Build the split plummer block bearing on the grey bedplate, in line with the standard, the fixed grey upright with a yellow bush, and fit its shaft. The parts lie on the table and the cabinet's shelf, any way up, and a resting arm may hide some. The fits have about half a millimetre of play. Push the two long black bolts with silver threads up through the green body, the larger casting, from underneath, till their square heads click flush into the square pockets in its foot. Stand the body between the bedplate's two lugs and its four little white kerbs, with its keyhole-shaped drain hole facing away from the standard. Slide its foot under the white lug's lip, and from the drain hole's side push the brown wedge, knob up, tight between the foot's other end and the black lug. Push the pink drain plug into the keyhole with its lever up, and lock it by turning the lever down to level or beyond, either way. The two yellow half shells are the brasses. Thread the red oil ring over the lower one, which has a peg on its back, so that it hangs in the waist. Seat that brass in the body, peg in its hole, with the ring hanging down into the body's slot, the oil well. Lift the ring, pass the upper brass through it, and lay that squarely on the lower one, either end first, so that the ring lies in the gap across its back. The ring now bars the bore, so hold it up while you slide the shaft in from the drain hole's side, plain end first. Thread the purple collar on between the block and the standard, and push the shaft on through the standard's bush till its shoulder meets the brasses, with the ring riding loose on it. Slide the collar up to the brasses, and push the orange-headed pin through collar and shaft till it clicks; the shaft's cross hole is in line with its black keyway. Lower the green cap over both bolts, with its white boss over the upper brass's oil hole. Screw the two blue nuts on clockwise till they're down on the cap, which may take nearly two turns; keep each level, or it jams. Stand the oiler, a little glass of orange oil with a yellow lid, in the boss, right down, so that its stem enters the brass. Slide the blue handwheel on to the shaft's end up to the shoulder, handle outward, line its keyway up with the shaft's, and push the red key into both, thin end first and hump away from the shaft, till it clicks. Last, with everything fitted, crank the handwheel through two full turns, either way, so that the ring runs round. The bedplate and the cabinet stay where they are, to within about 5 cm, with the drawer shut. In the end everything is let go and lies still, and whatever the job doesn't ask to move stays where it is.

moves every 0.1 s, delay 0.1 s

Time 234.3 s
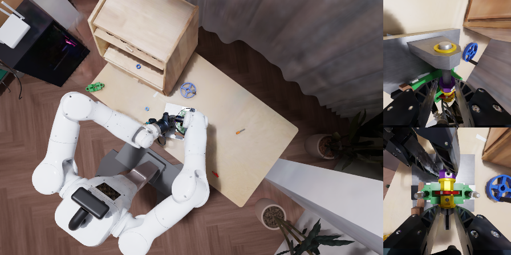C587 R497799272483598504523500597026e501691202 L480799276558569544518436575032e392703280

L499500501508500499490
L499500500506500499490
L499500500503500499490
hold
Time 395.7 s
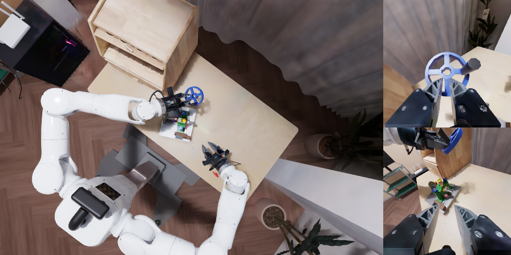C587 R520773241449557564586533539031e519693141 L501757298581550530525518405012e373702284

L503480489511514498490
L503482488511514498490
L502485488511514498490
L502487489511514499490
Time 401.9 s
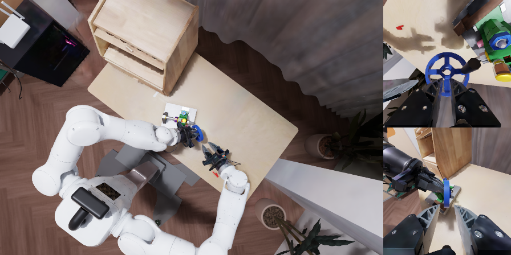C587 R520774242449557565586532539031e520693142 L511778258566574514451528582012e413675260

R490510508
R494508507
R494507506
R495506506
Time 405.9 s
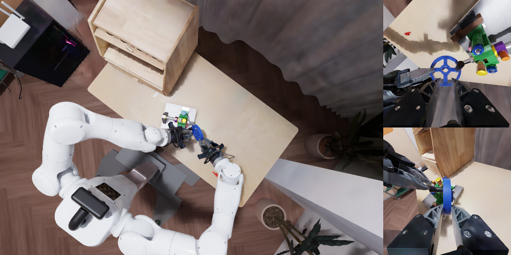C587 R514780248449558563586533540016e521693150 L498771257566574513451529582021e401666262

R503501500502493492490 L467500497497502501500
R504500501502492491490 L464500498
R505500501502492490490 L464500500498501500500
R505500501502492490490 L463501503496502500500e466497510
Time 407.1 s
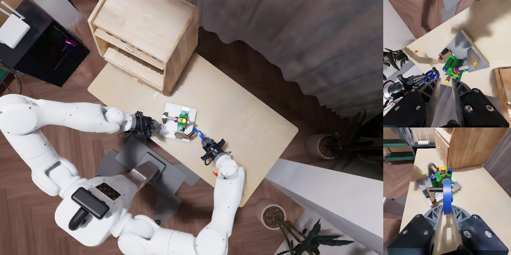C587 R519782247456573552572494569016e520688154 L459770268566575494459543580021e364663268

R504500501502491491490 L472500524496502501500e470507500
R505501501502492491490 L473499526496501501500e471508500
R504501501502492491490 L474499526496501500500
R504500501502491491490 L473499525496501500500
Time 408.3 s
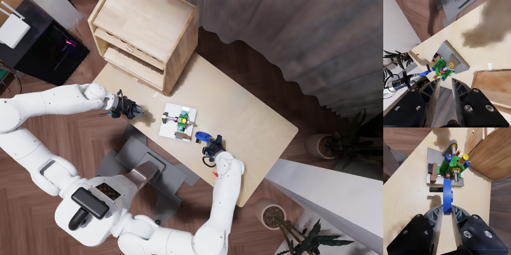C587 R526784247470585543515460590016e518684158 L441770283565574483462551577021e348667267

R507501501503486488490
R506501503503486488490
R504501502502486489490
R503501502502485489490
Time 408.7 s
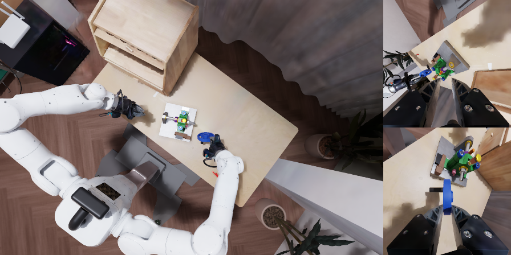C587 R529785248477589540488456589016e518683160 L441770283565574483462551577021e348667267

R503501503502485490490
R503501503502485490490
R504501503502485489490
R501502504502485490490
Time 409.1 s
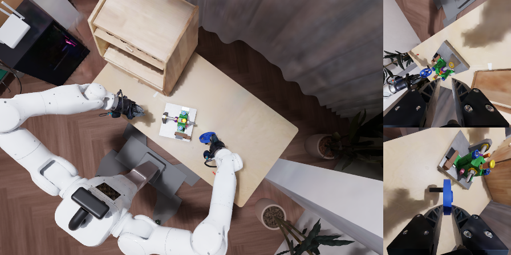C587 R531785248482591538464458583016e517683161 L441770283565574483462551577021e348667267

R498502506501485490490
R496502507501485490490
R495501509501484490490
R492502510500484490490
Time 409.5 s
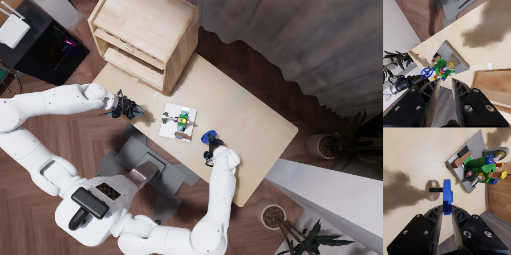C587 R530786251488592536440464571016e517682164 L441770283565574483462551577021e348667267

R490502512500484489490
R487502514500484489490
R485502515499485490490
R482502518499485490490
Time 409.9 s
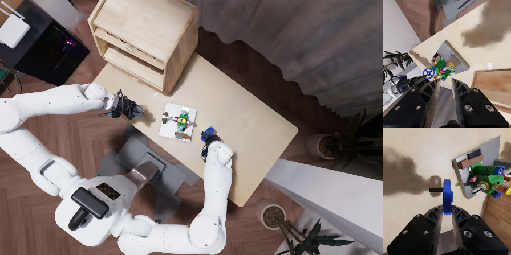C587 R526787256495594534420476555016e515680170 L441770283565574483462551577021e348667267

R481502519499484490490
R481502517499485491490
R484501515499488492490
R487501512499491493490
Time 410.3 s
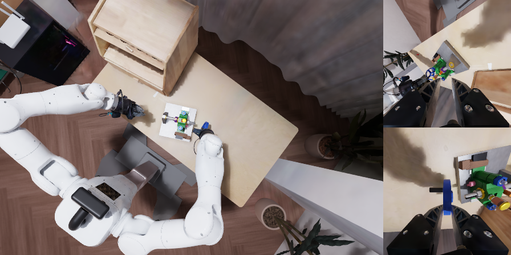C587 R519787264502595532407490536015e512679178 L441770283565574483462551577021e348667267

R493501507500495496490
R494502506500495497490
R494501506499495497490
R493500507499495497490
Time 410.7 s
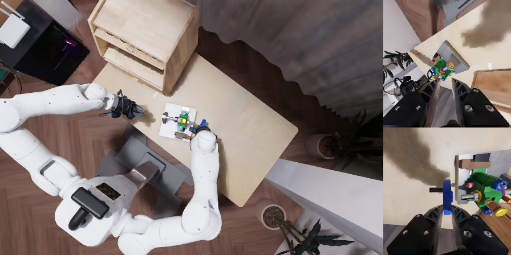C587 R516788266504595531405494530015e510678181 L441770283565574483462551577021e348667267

R495500506500495497490
R495501506500496497490
R494501506500496497490
R494501506500496497490
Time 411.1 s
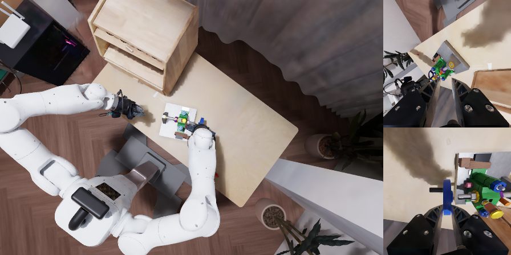C587 R514788269507595532403499524015e509678184 L441770283565574483462551577021e348667267

R497501503
hold
hold
hold
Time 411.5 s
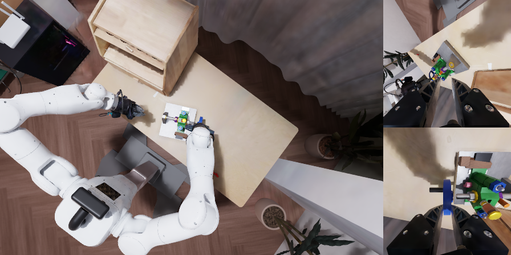C587 R514788269507595532403500523015e508678185 L441770283565574483462551577021e348667267

R497500501
R494500502
R492500502
R492500502
R493500502
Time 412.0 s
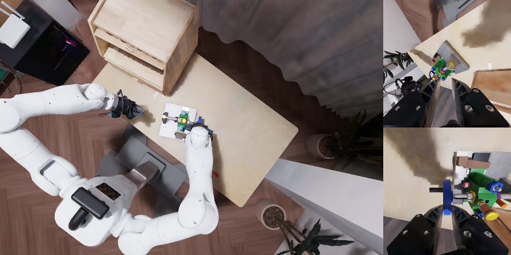C587 R511788270507595532403500523015e508677186 L441770283565574483462551577021e348667267

R493499502
R492500502
R490500502
R488499502
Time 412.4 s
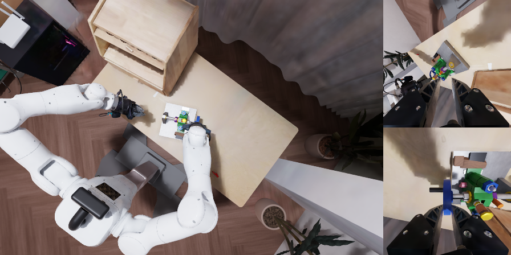C587 R508788270508595532403500523015e507677187 L441770283565574483462551577021e348667267

R488499502
R491500502
R492500502
R492500502
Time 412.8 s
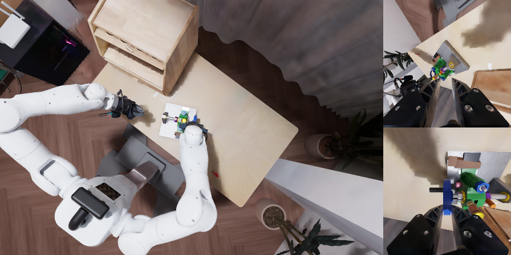C587 R505788271507595532403500523015e506677188 L441770283565574483462551577021e348667267

R492500502
R493500501
R493500501
R496500501
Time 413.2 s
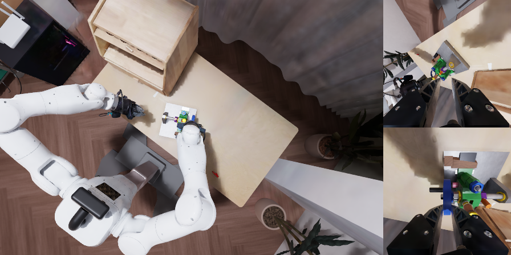C587 R503788271507595532403500523015e505676189 L441770283565574483462551577021e348667267

R498500501
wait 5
R499499500500500500514
R499499500500500500508
R499500500500500500505
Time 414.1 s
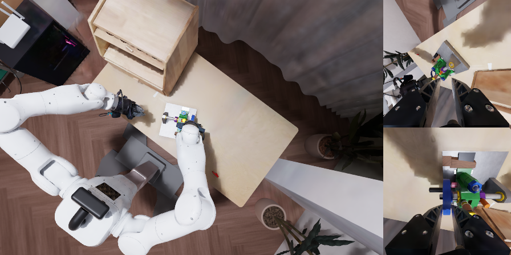C587 R502788272507595532403500522024e505676189 L441770283565574483462551577021e348667267

hold
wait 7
R500489496500500500504
R499478493
R503478487500505501500
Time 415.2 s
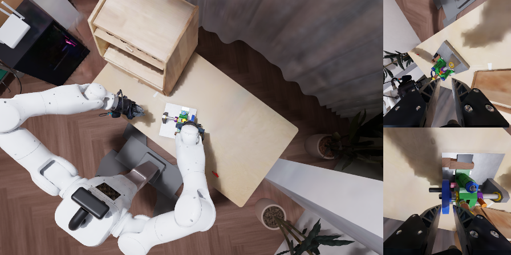C587 R502783269508595531403500524027e505674185 L441770283565574483462551577021e348667267

R507485481499511503500
R511494477499515504500
R513500477499517505500
R512503475498517505500
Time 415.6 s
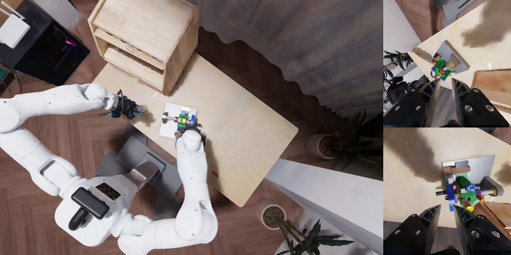C587 R506781260508596528411495545027e507671178 L441770283565574483462551577021e348667267

R513502475499517505500
R513503476499518505500
R513504476499518505500
R512505476499517505500
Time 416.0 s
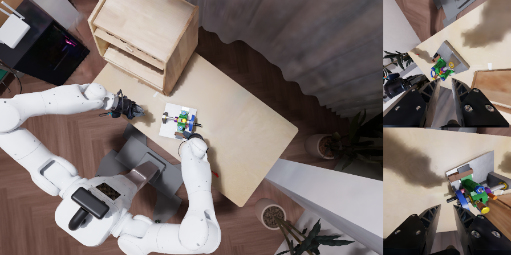C587 R511782251508597524424490565027e509671171 L441770283565574483462551577021e348667267

R513505475499518505500
R513505476498518505500
R513506476498518505500
R513507476499518505500
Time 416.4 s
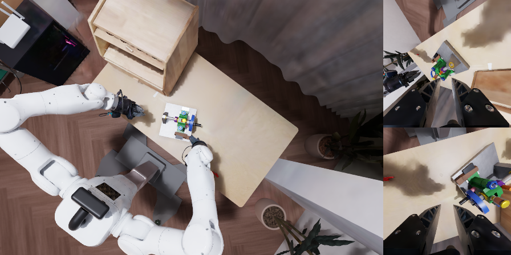C587 R516784241507598520445487583027e512672164 L441770283565574483462551577021e348667267

R513508475499517505500
R513508476499517505500
R513508476499518505500
R512508476499518505500
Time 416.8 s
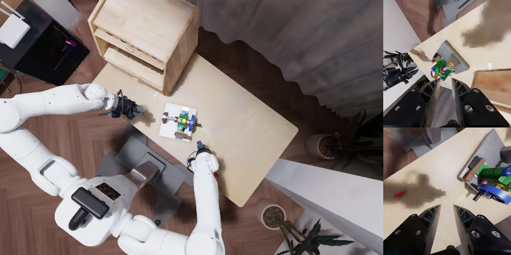C587 R521787231505598517470485594027e514674157 L441770283565574483462551577021e348667267

R512509476499518506500
R513510476499518506500
R515510476499518505500
R514510476498518505500
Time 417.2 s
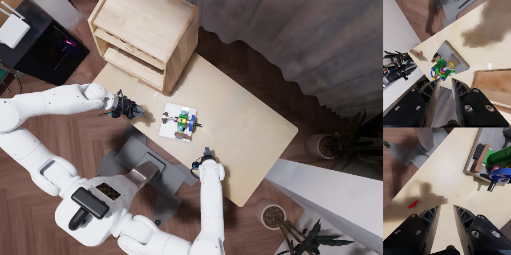C587 R527792220500599514500486599027e516678148 L441770283565574483462551577021e348667267

R514510476498518505500
R514511477499518504500
R514511476499519505500
R513512476499518505500
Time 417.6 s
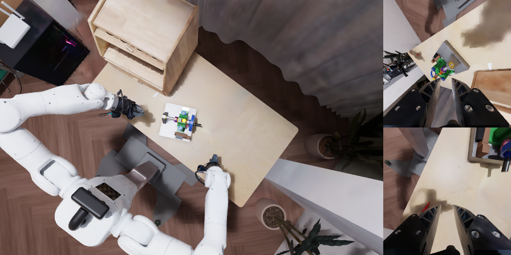C587 R532796210496599512527490596027e516683141 L441770283565574483462551577021e348667267

R515513476499518504500
R514514476499518505500
R514514476499518505500
R513513478499517505500
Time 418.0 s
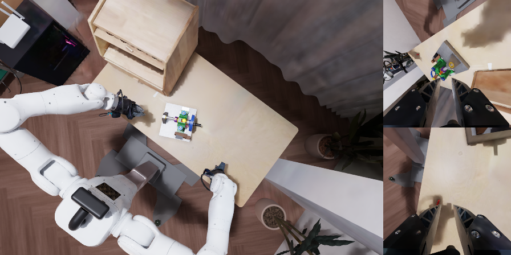C587 R537801201493599512549493587027e517687136 L441770283565574483462551577021e348667267

R511511481499514504500
R510510485499512503500
R505506491499507501500
R504505492499505501500
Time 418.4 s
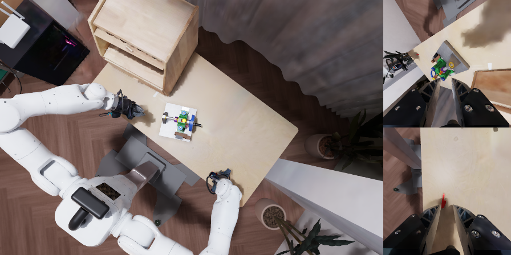C587 R540805195490599512563497577027e517691133 L441770283565574483462551577021e348667267

R504505493500505502500
R505505492500506502500
R503505492500505501500
R504505493500505501500
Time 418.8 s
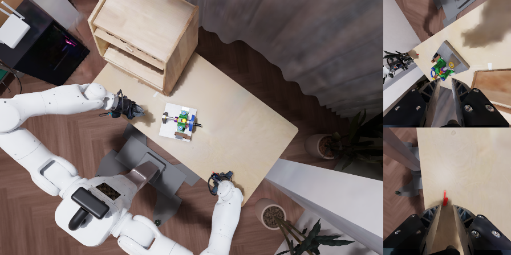C587 R541806192489599512568499573027e517692131 L441770283565574483462551577021e348667267

R504504495500504501500
R504504494499504501500
R503503495500504501500
R502502498e500506495
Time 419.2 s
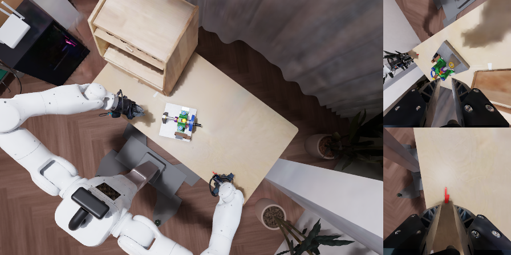C587 R542808190488599512572500569027e517693130 L441770283565574483462551577021e348667267

hold
hold
hold
hold
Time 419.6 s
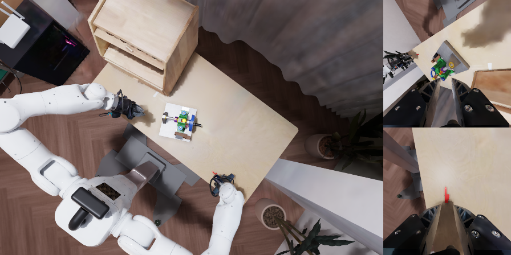C587 R543808190488598513573500569027e517694130 L441770283565574483462551577021e348667267

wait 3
R499510501
R497518502
R496518501
R497514502
R498511502
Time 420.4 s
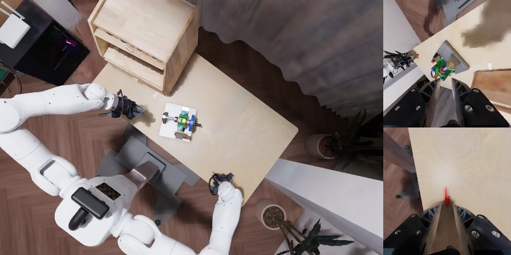C587 R542815191488599513573500568027e518696133 L441770283565574483462551577021e348667267

R499509501
R499508501
R499507502
R499507502
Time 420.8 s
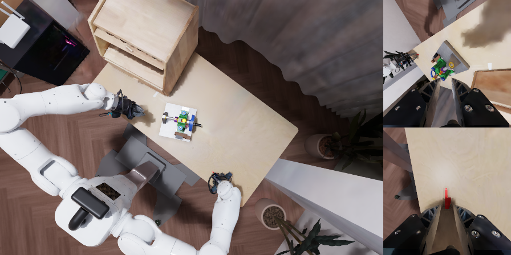C587 R541819191488599513573500568027e519697136 L441770283565574483462551577021e348667267

R499507502
R499505501
R499502501
hold
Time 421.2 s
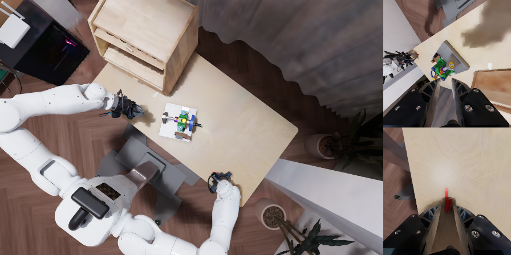C587 R541820191488599512573500568027e520697138 L441770283565574483462551577021e348667267

R500499502
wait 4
R500500501500499500473
R500500501500500500473
R500500499499500500487
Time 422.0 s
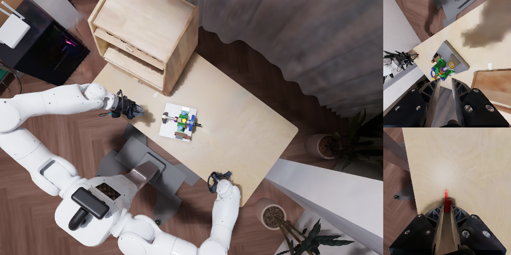C587 R541820192488599512573500569011e520697138 L441770283565574483462551577021e348667267

R500500499499500500490
R500500499500500500490
R500501499500500500490
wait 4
R500488500
R500477501
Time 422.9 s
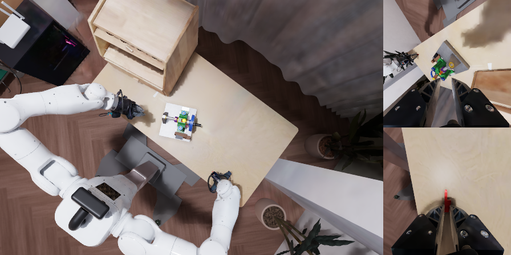C587 R541819191488599511573501569010e519697136 L441770283565574483462551577021e348667267

R497475515507498497490
R494479525513496494490
R489484529515495493490
R489487532516495492490
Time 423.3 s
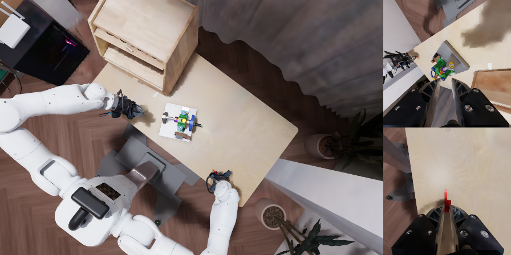C587 R540810199495597525568485571010e516697127 L441770283565574483462551577021e348667267

R488488532516495492490
R488488532516495492490
R488488532516495492490
R488489531516495493490
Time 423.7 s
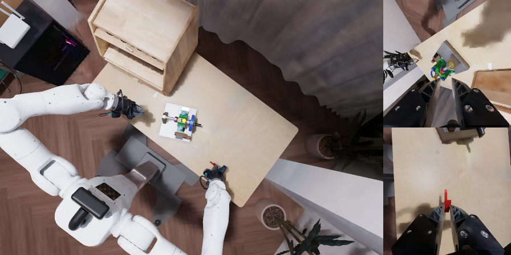C587 R536805214506587549558457569010e513703120 L441770283565574483462551577021e348667267

R488489530516494493490
R488489530516494492490
R488489530515495492490
R488490531515495493490
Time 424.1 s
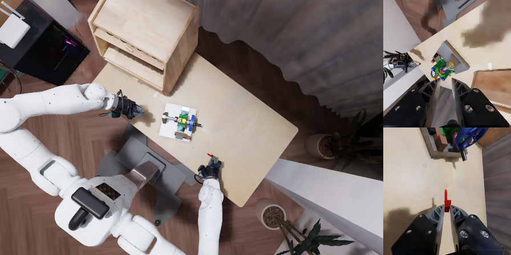C587 R532801226511572568545435562011e510713116 L441770283565574483462551577021e348667267

R489488532516496493490
R490487532517496493490e487540495
R490489532517495492490
R491491530516495492490
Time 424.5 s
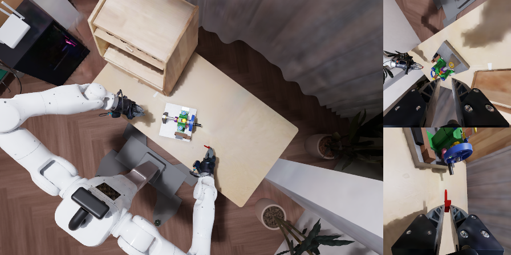C587 R528796239513552584531417547011e504731113 L441770283565574483462551577021e348667267

R490492530516495493490
R491493531516495492490
R491497531515495492490
R491498531515496493490
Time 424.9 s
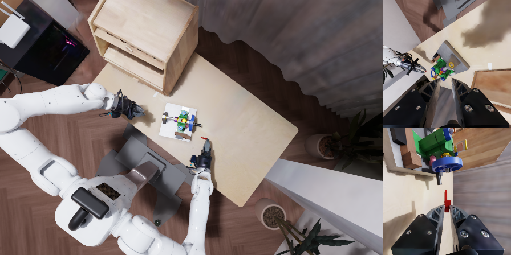C587 R524794252511530595517405528010e499746118 L441770283565574483462551577021e348667267

R492500528514496493490
R493502523512496494490
R496502519509497496490
R499501511505499498490
